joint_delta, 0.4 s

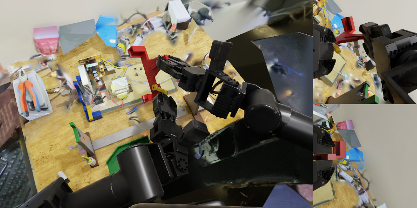R joints -34 -52 52 -116 -93 2 -31, 564 -88 223, 83 43 -34, 21 -82 -53, 12. L joints 146 160 109 -122 37 59 66, 453 -64 178, 95 -17 -28, -31 -76 -58, 0. Camera 157 24 823, 40 -9 -91, -21 -98 0

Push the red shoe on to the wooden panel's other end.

R500500500500500500500488 L467522529520519522479500
